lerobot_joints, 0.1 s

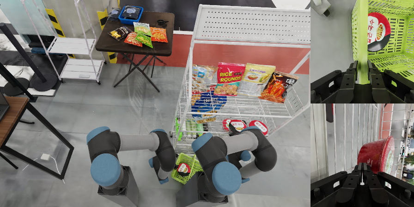R joints -246 25 63 -208 -35 215, 530 -620 411, 86 7 -50, 50 4 87, 2. L joints -244 40 53 -198 -106 -43, 256 -134 188, -15 -35 -93, -36 -85 38, 17. Camera -165 48 1849, 56 2 -83, 6 -100 2
{"right_j1.pos": -246.3, "right_j2.pos": 25.2, "right_j3.pos": 63.4, "right_j4.pos": -208.1, "right_j5.pos": -35.1, "right_j6.pos": 214.5, "right_grip.pos": 2, "left_j1.pos": -244.3, "left_j2.pos": 40.4, "left_j3.pos": 53.0, "left_j4.pos": -198.3, "left_j5.pos": -106.2, "left_j6.pos": -43.5, "left_grip.pos": 20}

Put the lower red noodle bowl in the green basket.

{"right_j1.pos": -246.0, "right_j2.pos": 25.2, "right_j3.pos": 63.0, "right_j4.pos": -208.2, "right_j5.pos": -35.2, "right_j6.pos": 215.0, "right_grip.pos": 2, "left_j1.pos": -244.3, "left_j2.pos": 40.4, "left_j3.pos": 53.0, "left_j4.pos": -198.3, "left_j5.pos": -106.2, "left_j6.pos": -43.5, "left_grip.pos": 0}
